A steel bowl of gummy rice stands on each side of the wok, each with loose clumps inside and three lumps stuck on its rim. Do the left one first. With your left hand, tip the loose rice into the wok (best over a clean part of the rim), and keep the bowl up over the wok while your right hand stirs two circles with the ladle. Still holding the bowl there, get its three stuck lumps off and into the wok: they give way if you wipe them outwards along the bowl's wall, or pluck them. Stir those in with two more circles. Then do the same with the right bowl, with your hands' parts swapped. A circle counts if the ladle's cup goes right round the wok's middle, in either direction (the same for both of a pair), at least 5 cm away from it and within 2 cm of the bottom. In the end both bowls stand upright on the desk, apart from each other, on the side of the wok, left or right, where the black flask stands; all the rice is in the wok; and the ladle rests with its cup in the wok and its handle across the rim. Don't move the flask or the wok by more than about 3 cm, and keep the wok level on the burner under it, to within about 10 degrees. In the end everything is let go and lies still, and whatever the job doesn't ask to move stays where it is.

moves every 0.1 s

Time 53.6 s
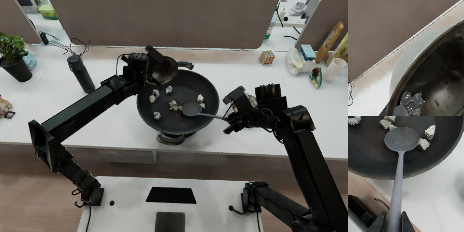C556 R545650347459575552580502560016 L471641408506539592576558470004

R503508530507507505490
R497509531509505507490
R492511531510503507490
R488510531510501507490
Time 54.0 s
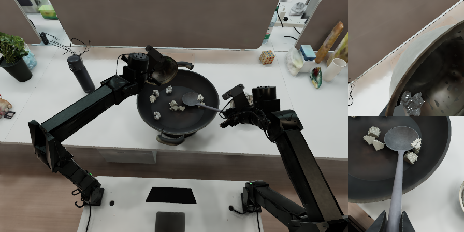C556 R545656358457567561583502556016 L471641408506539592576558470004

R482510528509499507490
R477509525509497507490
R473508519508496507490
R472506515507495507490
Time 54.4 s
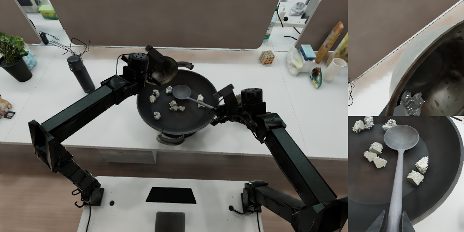C556 R536662366450558564580502560016 L471641408506539592576558470004

R477503509506495505490
R482500505505496504490
R489496502503498503490
R495495502502499502490
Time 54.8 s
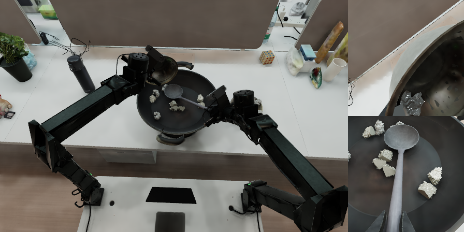C556 R531664367445554564577503564016 L471641408506539592576558470004

R499496502
R499495502
R499495502
R499495502
R499495502
R499496502
R499496502
R499496502
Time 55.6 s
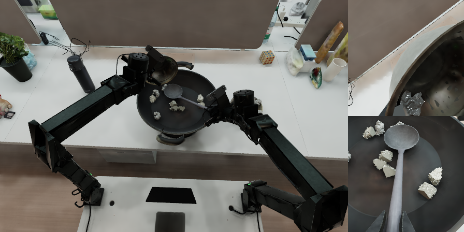C556 R531664367445554564577503564016 L471641408506539592576558470004

R499496501
R499496501
R499496501
R499496501
R499496501
R499497501
R500497501
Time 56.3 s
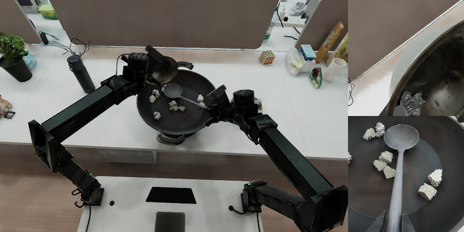C556 R530664367445553564577503564016 L471641408506539592576558470004

R500498501
hold
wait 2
R496497498497499497490
R491495496493497493490
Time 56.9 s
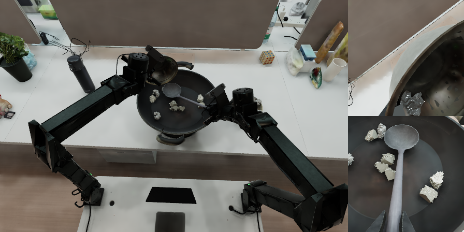C556 R529662368444555562576503565016 L471641408506539592576558470004

R487499489494495493490
R486506484497494496490
R489506478497493496490
R492504474497493496490
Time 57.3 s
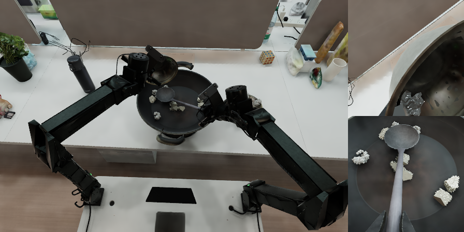C556 R523660363442559556571502571016 L471641408506539592576558470004

R497502468495492495490
R503498468495493494490
R510493469495495493490
R514491470494496492490
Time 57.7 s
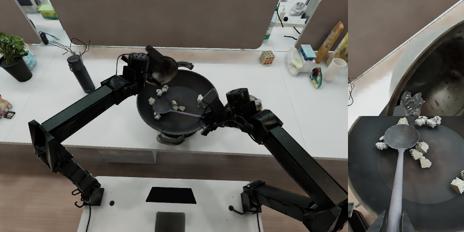C556 R524656352441564548565502576016 L471641408506539592576558470004

R519492472493498491490
R523493474492500490490
R527494478491502489490
R529494482491504489490
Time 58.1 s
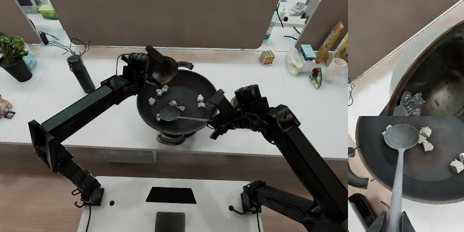C556 R530650343447573543565502576016 L471641408506539592576558470004

R529495489492506490490
R528496493492508491490
R526500500493510493490
R525502504495511494490
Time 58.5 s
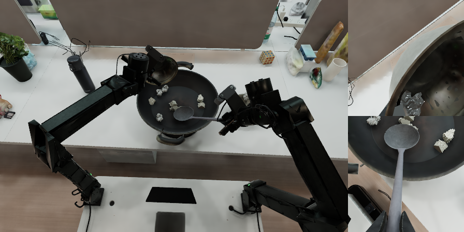C556 R539646343457579544573502568016 L471641408506539592576558470004

R521506510497510496490
R519508515499510498490
R513512520501509501490
R508514523503507503490
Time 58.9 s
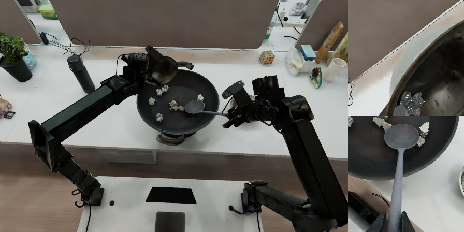C556 R546649350463578550581501558016 L471641408506539592576558470004

R502512520503504503490
R500511516503503503490
R493513504505507502490
R486515491507511503490
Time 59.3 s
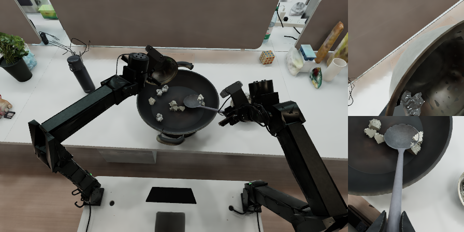C556 R543653353463573557584501554016 L471641408506539592576558470004

R485514486508515503490
R487514488508518503490
R487515491509519502490
R488514492509519503490
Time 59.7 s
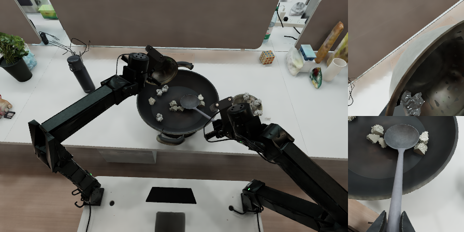C556 R536658348469566568591498542016 L471641408506539592576558470004

R487515494510520503490
R486515494511521503490
R484517496513523503490
R482518496514524503490
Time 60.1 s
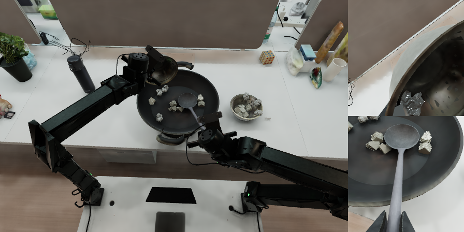C556 R524665343483555582598499522016 L471641408506539592576558470004

R484517497514523503490
R487514497513521503490
R496511499510515501490
R504509501507509499490
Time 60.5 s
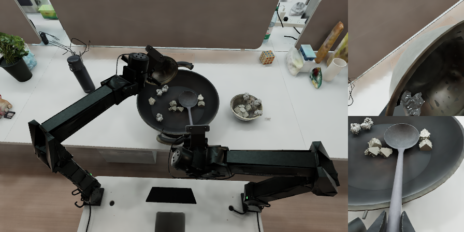C556 R516671342496545589600503503016 L471641408506539592576558470004

R509504502504505497490
R510502502504504495490
R510502501503503494527
R510502501503502494527
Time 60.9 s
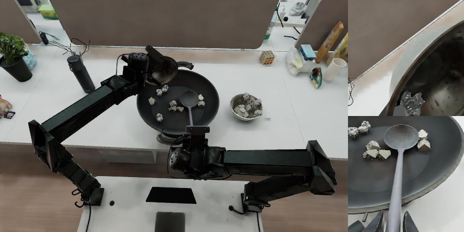C556 R516671342498543590600505500029 L471641408506539592576558470004

R510502501502501494520
R509501501502501494500
R509502501502502494500
R510502501502502493500
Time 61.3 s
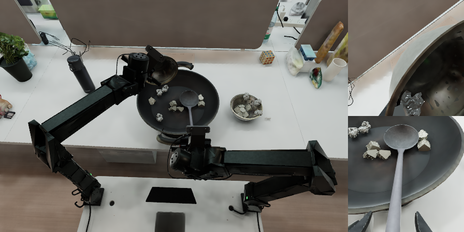C556 R516671342498543590600505500041 L471641408506539592576558470004

R510502501502501493500
R510501501502501494500
R509501501502501494500
R509502501502502494500
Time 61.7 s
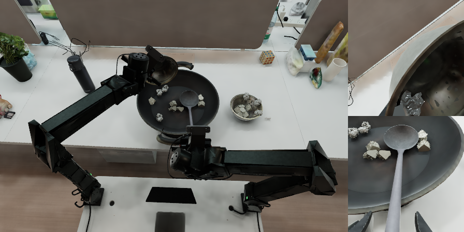C556 R516671342498543590600506500041 L471641408506539592576558470004

R509503501502502494500
R509502501502501493500
R510501501502501494500
R510502501502501494500
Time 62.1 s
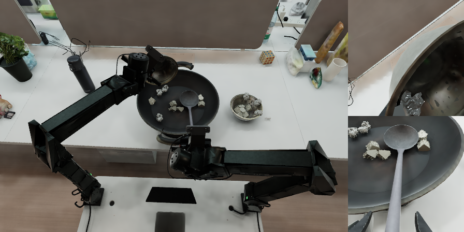C556 R516671342498543590600506500041 L471641408506539592576558470004

R509502501502502494500
R509503501502502493500
R509502501502501493500
R509501501502501494500
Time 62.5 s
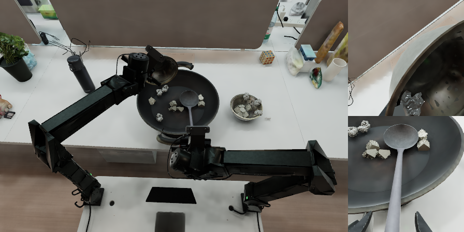C556 R516672342498543590600505500041 L471641408506539592576558470004

R509501501502501494500
R509502501502502494500
R509502501502502494500
R510488498502501494500 L495502501499496493497
R510474496502501494500 L490505502498492486497
R517470502499507498500 L483510503495487476497
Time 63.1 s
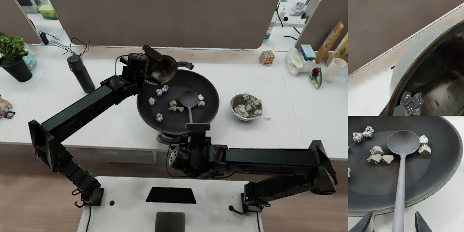C556 R516665341497544590600507499041 L469642408505540591584548475004

R526474508496512501500 L478513504494483469497
R540494520491523509500 L474517504493478463497
R550513530487531515500 L473519504493476460497
R555521533486537520500 L473522504493473459497
